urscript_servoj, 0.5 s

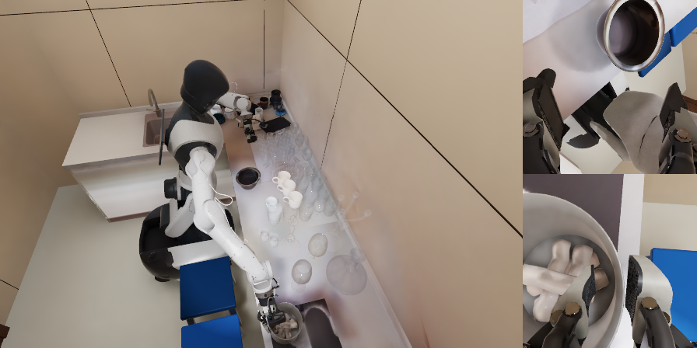R joints -25 -1 -5 -47 49 31 7, 198 -929 94, 6 -74 -67, -100 -8 0, 26. L joints 44 -23 -49 -124 -21 19 -64, 318 130 210, 4 -65 -76, -36 -72 60, 82. Camera 95 -1186 1348, 15 66 -74, 98 -22 0
servoj([-0.4376, -0.0104, -0.0869, -0.8174, 0.8569, 0.5330, 0.1138]) # right
rq_move(200) # right
servoj([0.7752, -0.3938, -0.8621, -2.1580, -0.3706, 0.3331, -1.1184]) # left
rq_move(81) # left

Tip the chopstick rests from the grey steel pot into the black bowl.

servoj([-0.4395, -0.0100, -0.0866, -0.8150, 0.8566, 0.5313, 0.1165]) # right
rq_move(255) # right
servoj([0.8609, -0.2016, -1.0075, -2.0704, -0.5918, 0.0103, -1.0717]) # left
rq_move(29) # left
